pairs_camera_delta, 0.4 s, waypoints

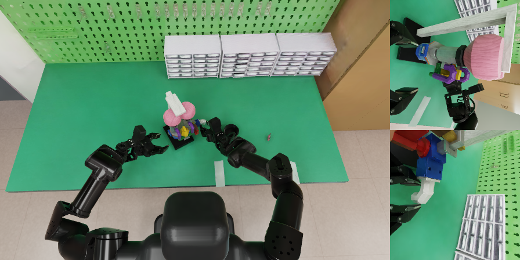R 52 -27 1311, -44 -50 75, 87 -43 23, 35. L -151 54 1135, 75 -20 64, 58 67 -46, 71. Camera 1248, 0 -45 -89

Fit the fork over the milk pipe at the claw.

R: position x=+43 y=+15 z=-29 rotation rx=-3.0 ry=+1.4 rz=+4.8 grip=+1 | L: position x=+16 y=+13 z=-45 rotation rx=-10.6 ry=-0.7 rz=-6.1 grip=-13
